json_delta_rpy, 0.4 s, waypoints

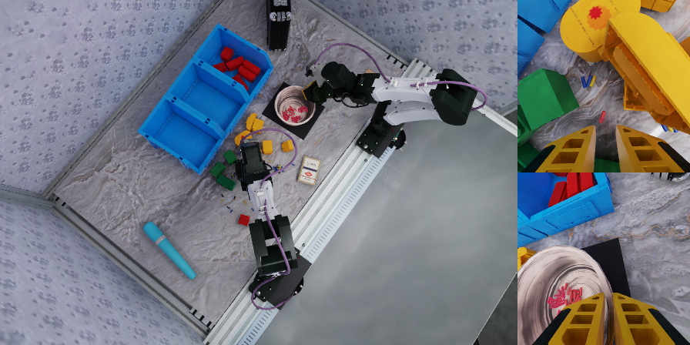R 273 -238 65, 67 18 -72, -7 -95 -30, 6. L 281 84 26, 38 -21 -90, -71 -69 -14, 18. Camera 87 285 1290, 11 -16 -98, -79 -61 1

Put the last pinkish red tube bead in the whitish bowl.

{"right": {"position": {"x": 0.1, "y": 0.1, "z": 0.1}, "rotation": {"roll": 0.1, "pitch": 0.0, "yaw": 0.0}, "grip": 0.02}, "left": {"position": {"x": 9.5, "y": -5.4, "z": -14.2}, "rotation": {"roll": 2.7, "pitch": 0.5, "yaw": -2.9}, "grip": 0.18}}
